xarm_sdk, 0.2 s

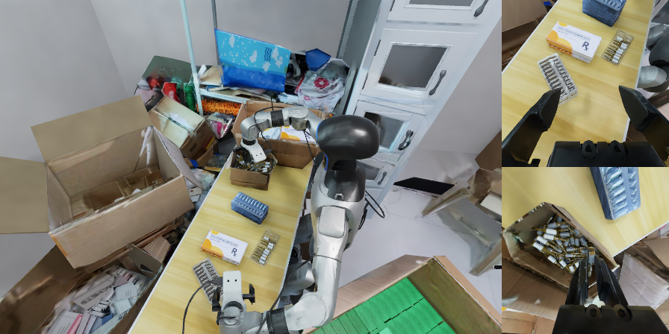R 328 -179 156, 4 6 -100, 65 76 7, 9. L 214 285 115, 24 -68 -69, -94 -35 2, 82. Camera 92 515 920, 21 -65 -74, -95 -31 0
right.set_servo_cartesian([328.0, -178.7, 156.2, 175.8, -0.4, 139.4])
right.set_gripper_position(92)
left.set_servo_cartesian([214.0, 285.3, 114.6, 178.3, -46.2, -68.1])
left.set_gripper_position(846)

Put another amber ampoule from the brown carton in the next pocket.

right.set_servo_cartesian([283.2, -117.4, 160.2, 177.2, -1.1, 151.2])
right.set_gripper_position(22)
left.set_servo_cartesian([213.9, 285.3, 114.4, 178.3, -46.2, -68.0])
left.set_gripper_position(850)
